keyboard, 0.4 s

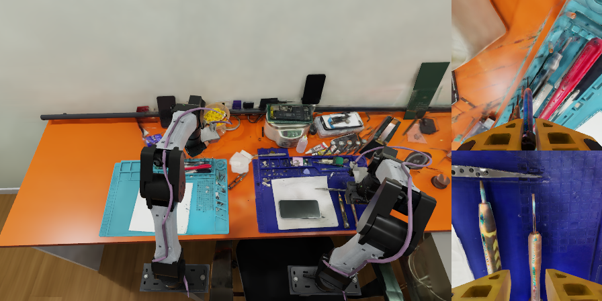R 426 888 350, 0 100 0, 100 0 -2, 23. L -141 847 537, -10 99 10, 48 13 -86, 8. Camera 937, -2 84 54, 100 2 0

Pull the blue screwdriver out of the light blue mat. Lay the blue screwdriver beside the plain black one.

R> a54 r34 w21 k4 e10 j6 z9 L> d15 r40 s9 i2 l3 x8
